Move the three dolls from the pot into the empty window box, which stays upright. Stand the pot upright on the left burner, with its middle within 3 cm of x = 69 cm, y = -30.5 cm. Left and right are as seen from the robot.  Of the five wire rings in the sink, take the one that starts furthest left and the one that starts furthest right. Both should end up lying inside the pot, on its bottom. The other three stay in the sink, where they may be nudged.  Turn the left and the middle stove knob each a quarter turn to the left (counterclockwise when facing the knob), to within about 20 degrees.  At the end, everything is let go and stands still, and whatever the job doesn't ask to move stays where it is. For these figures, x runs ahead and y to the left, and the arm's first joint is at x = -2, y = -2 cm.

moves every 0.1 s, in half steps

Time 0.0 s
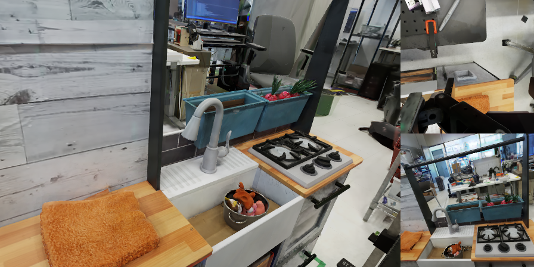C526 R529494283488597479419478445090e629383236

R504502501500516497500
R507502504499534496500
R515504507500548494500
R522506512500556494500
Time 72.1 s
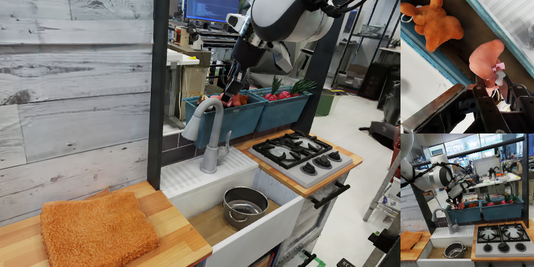C526 R525558427479594526489524404025e598451320

R497530523509494497490
R497530523509494497490
R497530523509494497490
R495526521509494497490
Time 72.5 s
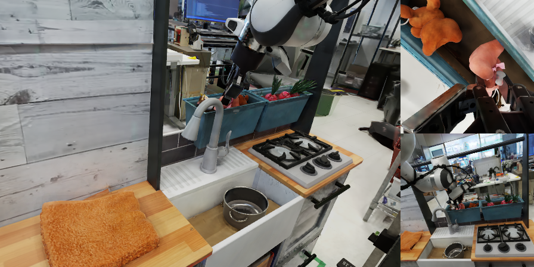C526 R525561427479594526489524404025e597453320

R495522521509494497490
R495518521509494497490
R495514521510494496490
R495514521509494497490
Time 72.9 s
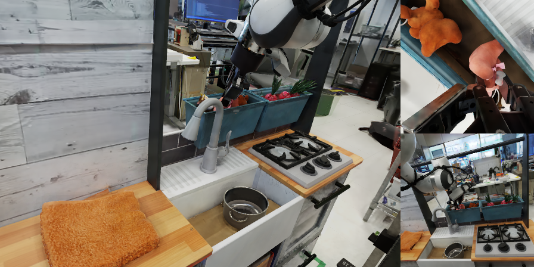C526 R525561427479594526490524404025e597454320

R497514520509494497490
R495514518509496497490
R498510516506498497490
R498506510
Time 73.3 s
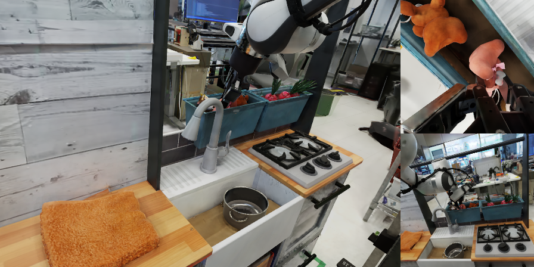C526 R524563429479594528492527404025e596457320

R500500506
R500496503
R503496500
R503496497
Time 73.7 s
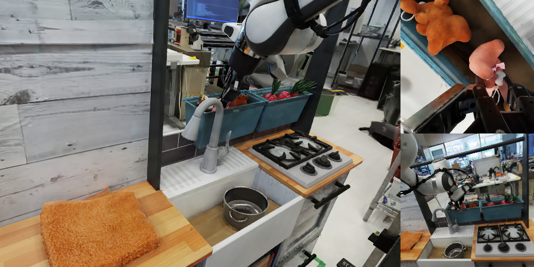C526 R524563430479593529492528404025e595458320

R503498497
R503498494
R503500494
R503500494
R503500494
R503500494
R503498494500500500519
R503498494500500500519
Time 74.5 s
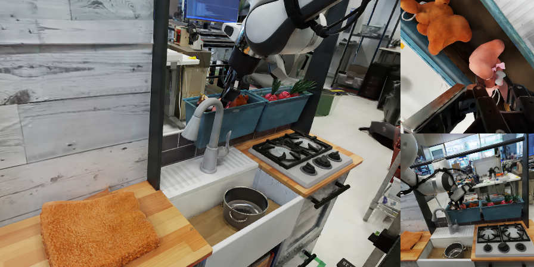C526 R524563430479593529492528404028e595458320

R503498494500500500519
R501498496500500500512
R503496497
R501494499
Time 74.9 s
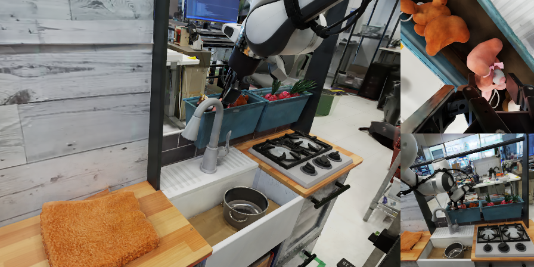C526 R524564430480593529492528404044e595458320

R501494499
R501496499
hold
hold
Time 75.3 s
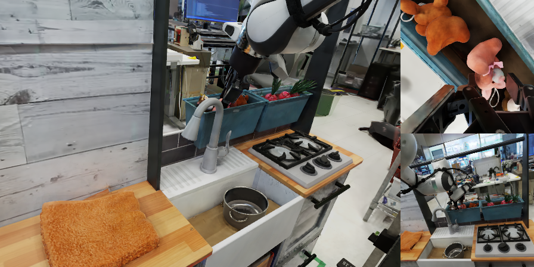C526 R524563429480593529492528404044e596457320

hold
hold
hold
hold
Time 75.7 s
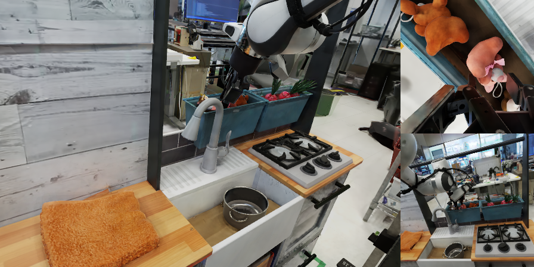C526 R524563429479593529493528404044e596457320

R501470501499502501500
R504442499499504501500
R520432486496512501500
R536434468493518504500
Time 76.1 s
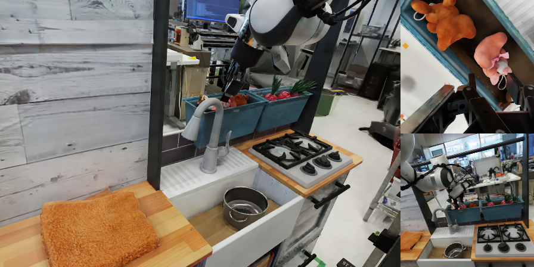C526 R525558430479593531490529405044e596453320

R557458447489528505500
R575480433486534508500
R568496437486530508500
R569504433484532510500
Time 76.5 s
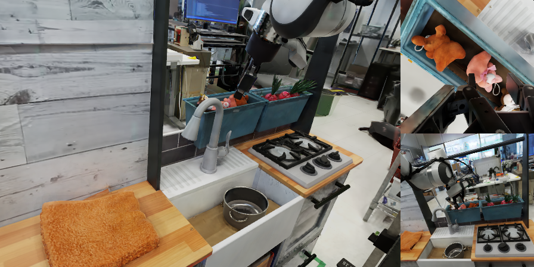C526 R535554424481594529474524406044e601440318

R566504430486536511500
R556502437487532510500
R555510433486536508500
R555516430484540510500
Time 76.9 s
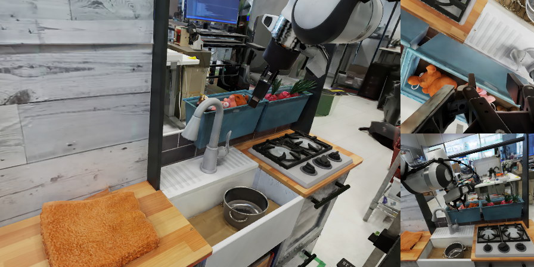C526 R544556418483595527460519410044e605433317

R538512444486532508500
R529528447484534507500
R521542449482538504500
R509536463486530503500
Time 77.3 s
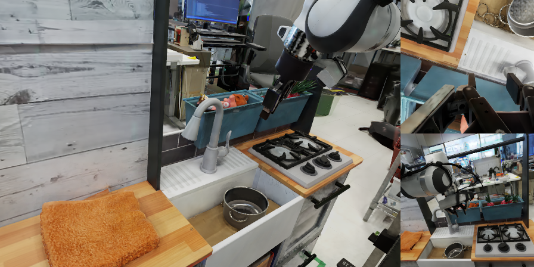C526 R552561408486596522442510419044e605429315

R501550466486532500493
R495560466483534500493
R489556472486530500495
R488570470483532500500
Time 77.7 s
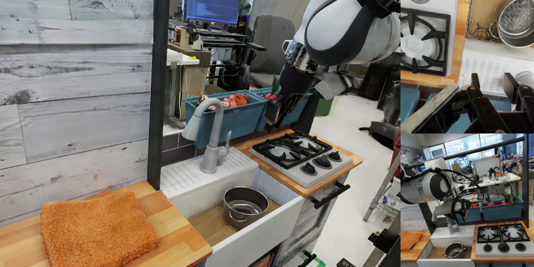C526 R555567403489598518431506428036e603430314

R489582469480536500500
R489572474482530498500
R488580476482532498493
R488584476479534498493
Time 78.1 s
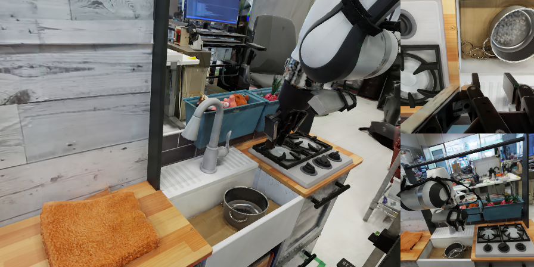C526 R558576397493599512420502440036e600433315

R482574484482530498495
R482578484482530498500
R480578486483530500500
R479576484483530500500
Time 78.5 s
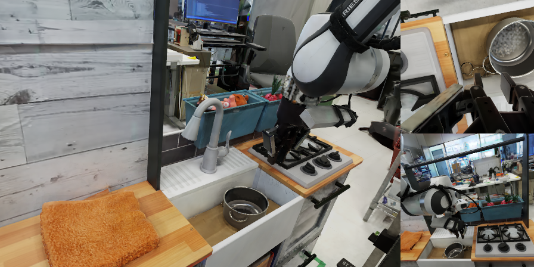C526 R560587392497600504410499456030e598439317

R476560493487520501500
R475554494489518500493
R475548497489516500493
R475544497489514500495
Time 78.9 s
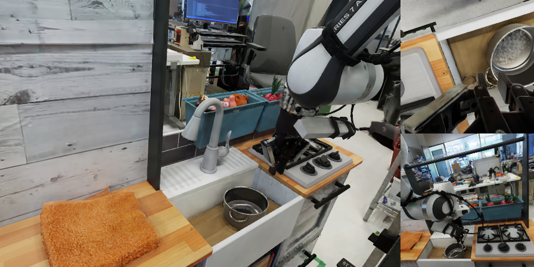C526 R561593389498600500406498465023e596443317

R473542495490512501500
R473540498490510501500
R475538497490510501500
R473536498490510501500
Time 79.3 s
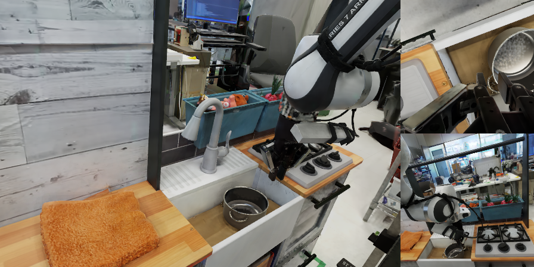C526 R562596388498600497405498470023e596445318

R473536498491510503500
R470534498493508501500
R472528500494504503500
R470524501494502503500
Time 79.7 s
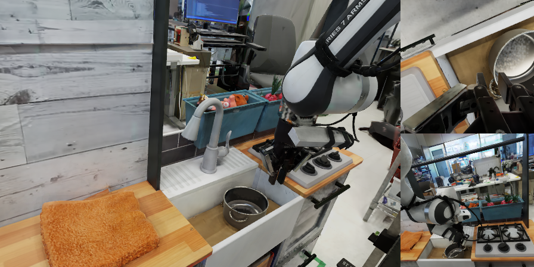C526 R562598387498600496404497474023e596447318

R470518504
R470516504
R470516504
R470518504
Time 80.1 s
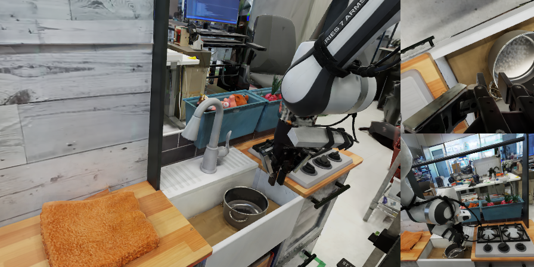C526 R561599386498600494403497475023e595448318

R472514508
R477508514
R486502517
R494496514
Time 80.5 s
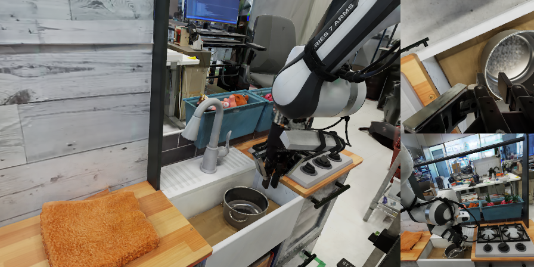C526 R558601386498600493403496475023e594451318

R501494510
R504494504
R504496499
R503498497
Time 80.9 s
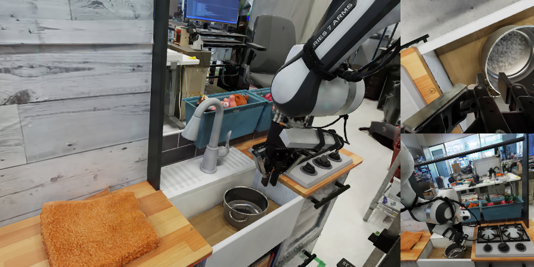C526 R558601388497600494404496474023e594452318

R501498496
R501498496
R501498496
R501498496
R501498496
R501498496
R501498496
R501496496
R500496497
R499496499
R499496499
R499496499
R499502499
R499510499499500504500
R499516499
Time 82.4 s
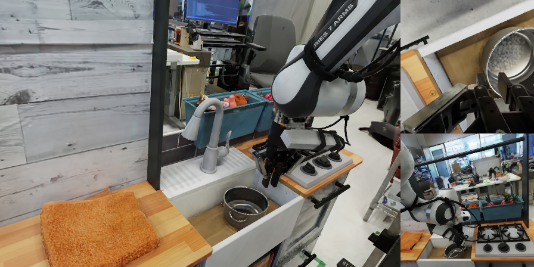C526 R558601388497600493404496474023e594452319

R500524500497500506500
R497542500
R494556500
R493558504
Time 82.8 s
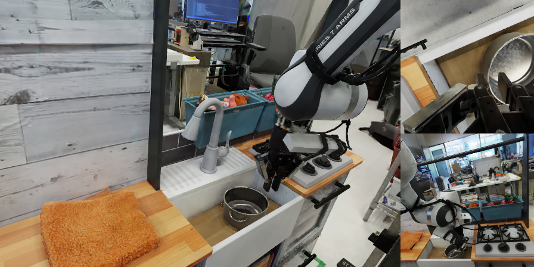C526 R559604386496599491404494474023e596453319

R490558510
R488556514
R488552517
R487548518
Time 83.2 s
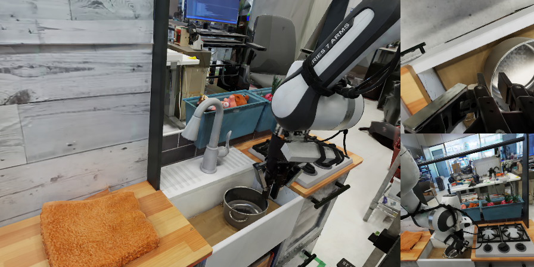C526 R559609384496599490404493474023e595458320

R487542518
R487540518
R487538518
R488540517
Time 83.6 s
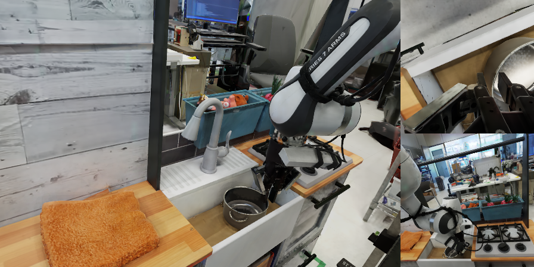C526 R559612384496599490404493474023e595461320

R490536518
R490532518
R490526518
R490522518
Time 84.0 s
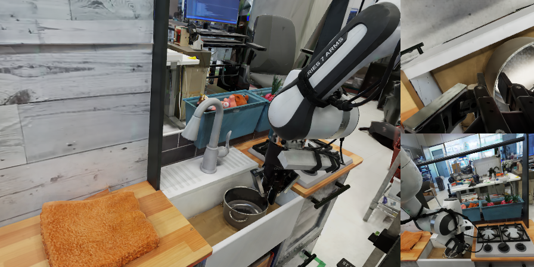C526 R559614385496599490404493474023e595463320

R490520515
R490520515
R493520513
R493516510
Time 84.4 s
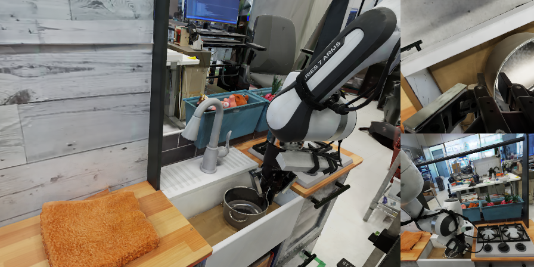C526 R558615386495599491404493474023e595465320

R496510507
R499504504
hold
R503494500
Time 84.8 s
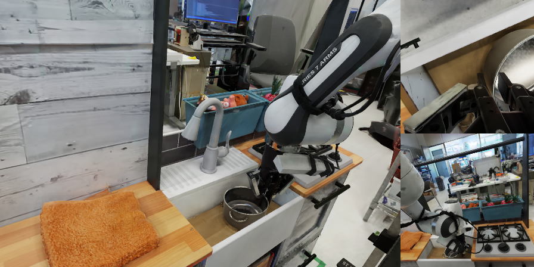C526 R557617387494600492404492474023e595467320

R504494499
R506496497
R506496497
R506496497
R504496496
R501496496
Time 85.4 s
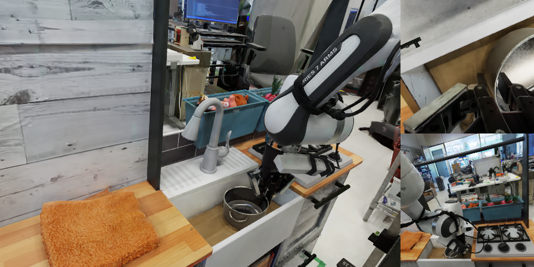C526 R557617387494600492404493474023e595467320

R501496496
R501496496
R501496496500500500476
R501496496500500500476
R501496496500500500479
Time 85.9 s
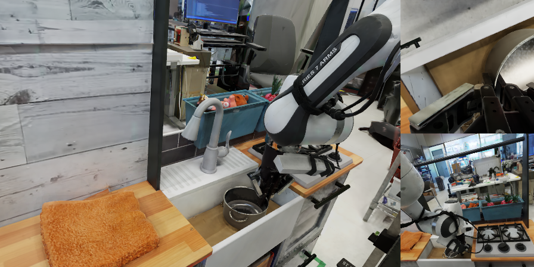C526 R557617387495600492404493474011e595467320

R503496497500500500489
R501496499500500500494
R500496500500500500494
R499496501500500500494
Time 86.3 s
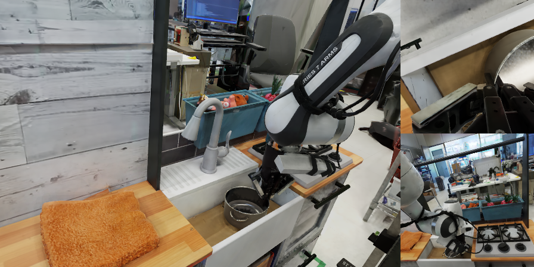C526 R558617386495600492404493474006e595466320

hold
hold
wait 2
R500496497
R503490494
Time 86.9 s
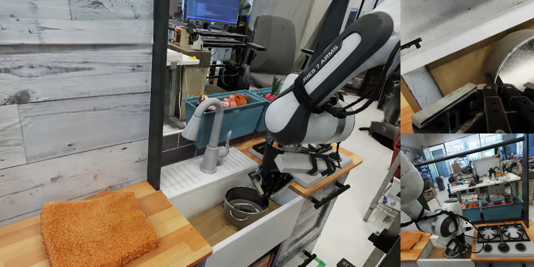C526 R558616386495600492404493474006e595465320

R503478494501500501494
R503466494
R504446496501502504494
R504430496503502506494
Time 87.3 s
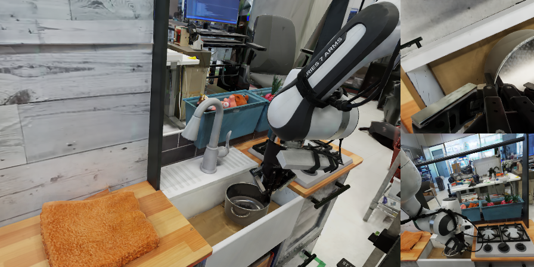C526 R558612386494600494404493474006e595461320

R504412496503500506494
R504398493503500509494
R502386490503500509494
R499378487503500511494
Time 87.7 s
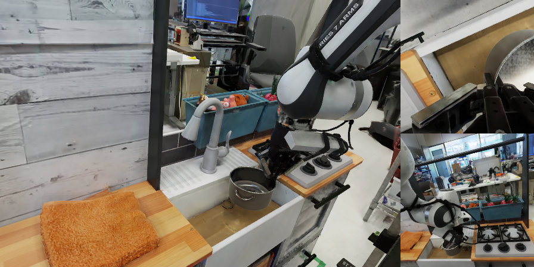C526 R558599388492600496404491475006e596449319

R497408486501500510494
R499442484500498508494
R499474487
R497494491
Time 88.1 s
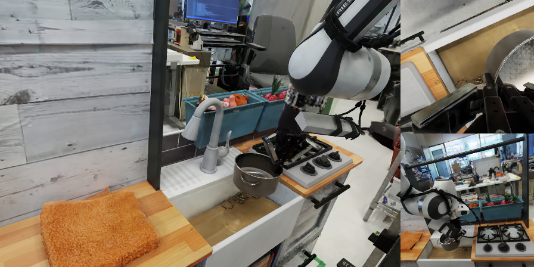C526 R559589386490599497404490474006e599439317

R494502497
R490500501
R491498506
R494500506
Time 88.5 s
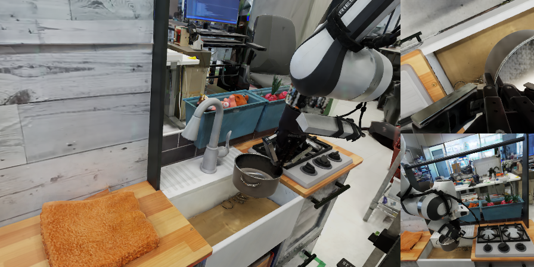C526 R558589385488599496404488474006e600439317

R497500506
R499502504
R499502504
R499502504
R499502504
R499502504
R499502504
hold
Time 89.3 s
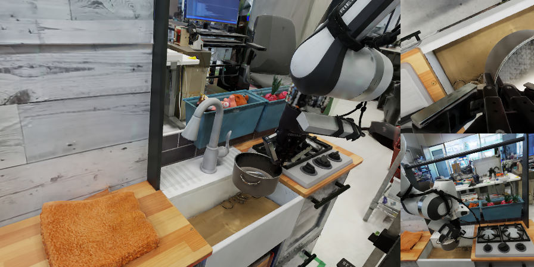C526 R558589386488599497404487474006e600439318

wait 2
R500504500
R500504500
R514468512496510496494
R531432523494520494494
R547420540493524493494
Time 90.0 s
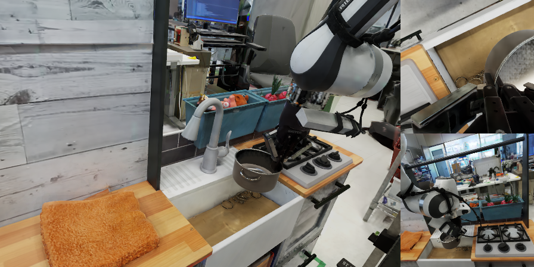C526 R559588388488599497404487476006e600439318

R560414550493524493494
R552430539493520496494
R554452542493514496494
R557472548494510497494
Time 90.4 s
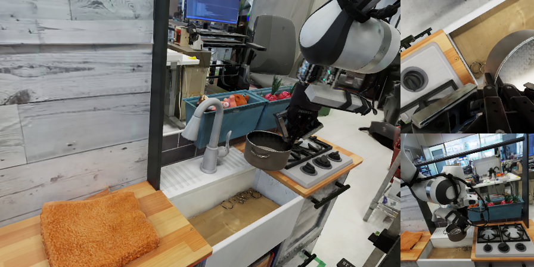C526 R567577397489599496402489485006e603435317

R553484546494508497494
R556492557496506499494
R555500566
R551506564
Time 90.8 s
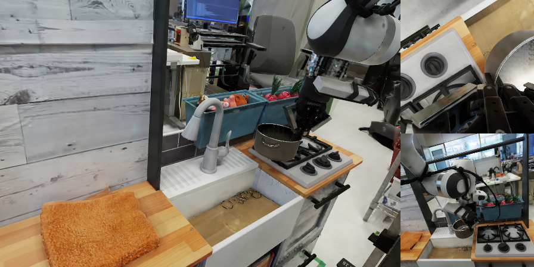C526 R573575404490599496401489488006e606436318

R554510570
R555510574
R551508570
R554510576
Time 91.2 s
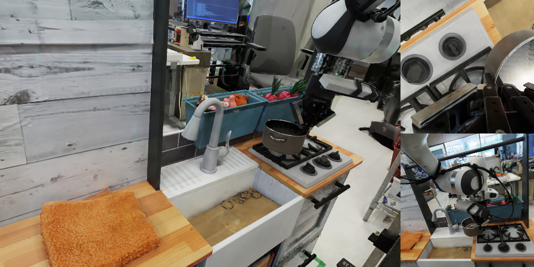C526 R581575414490599495401489488006e610443321

R555510577
R550512572
R546520567
R539526557
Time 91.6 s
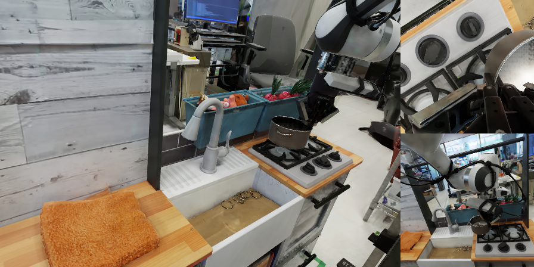C526 R589575423489599495401489488006e613452324

R533530551
R528528543
R522522531
R515522521
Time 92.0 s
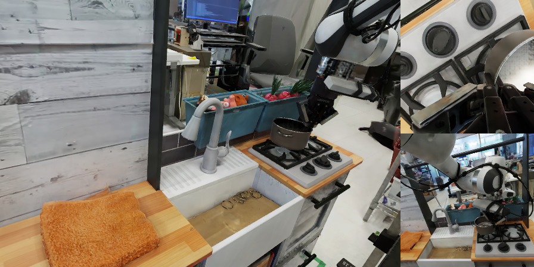C526 R592579429489599495401488488006e614463325

R511522511
R510522507
R510522504
R508520503
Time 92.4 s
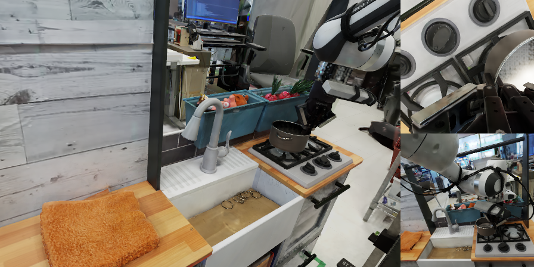C526 R592582430488599495401488488006e615468325

R508520503
R510516502
R508510500
R508506500
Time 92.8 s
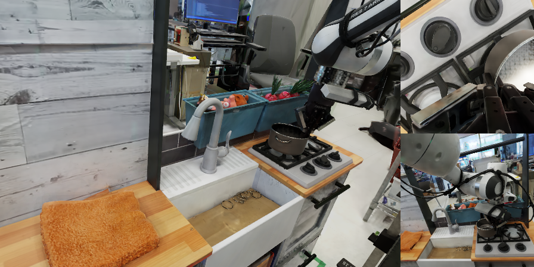C526 R592585430488599495401488488006e615471325

R508502500
R508500500
R507500499
R507500499
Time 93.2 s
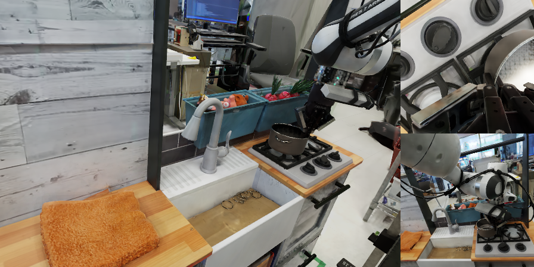C526 R593585431488599495401488488006e615472324

R507502499
R504502499
hold
hold
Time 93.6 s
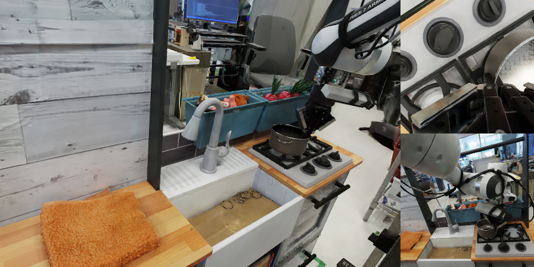C526 R593585430490599494401489488006e614473324

hold
hold
R503498500500500497518
R503498500500500497518
